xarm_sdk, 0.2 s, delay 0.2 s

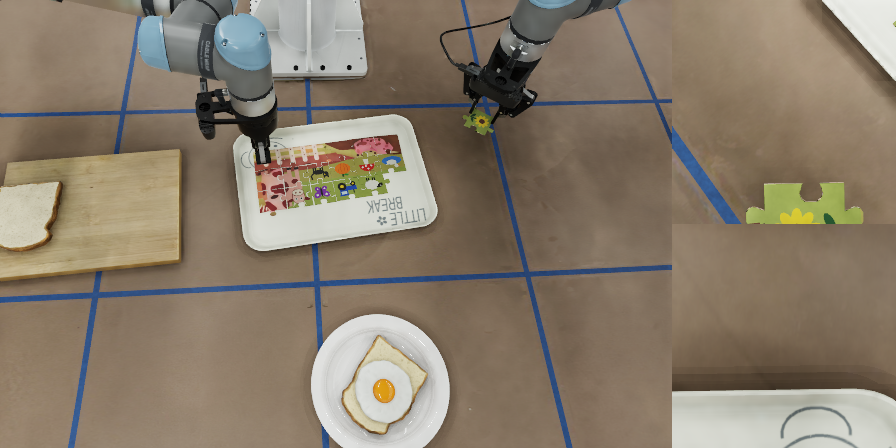R 332 -104 17, 0 0 -100, -99 -10 0, 0. L 290 345 83, 0 -1 -100, -59 -81 1, 45. Camera 852 -40 828, -41 8 -91, 8 100 5
right.set_servo_cartesian([331.6, -104.1, 17.2, 179.8, -0.3, -84.3])
right.set_gripper_position(0)
left.set_servo_cartesian([290.3, 344.7, 82.9, 179.6, -0.2, -35.9])
left.set_gripper_position(435)

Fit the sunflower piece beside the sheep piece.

right.set_servo_cartesian([331.7, -104.3, 17.2, 179.8, -0.3, -84.3])
right.set_gripper_position(1)
left.set_servo_cartesian([349.0, 271.6, 52.6, 179.8, 0.2, -64.4])
left.set_gripper_position(322)
